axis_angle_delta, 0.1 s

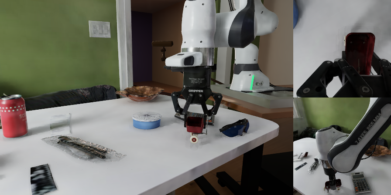R 498 426 43, -1 -1 -100, -88 47 0, 50. Camera 769 948 239, -23 -95 -20, -97 24 0

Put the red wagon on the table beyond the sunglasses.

position: 0.6 0.7 -0.5; rotation: 0.47 -0.83 0.29 0.6; gripper: 1.0
